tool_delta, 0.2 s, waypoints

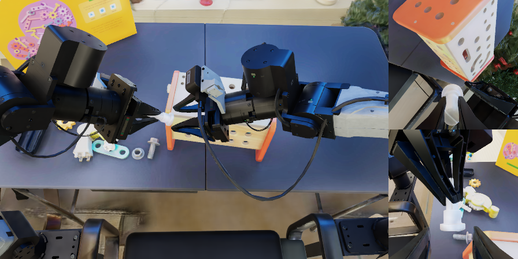R -22 450 270, -93 36 2, 3 0 100, 43. L -74 439 270, 66 69 29, 39 -65 65, 12. Camera 670, 1 88 48, 100 -1 0

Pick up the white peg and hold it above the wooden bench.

R498500508500496499499 L500500500500500500493
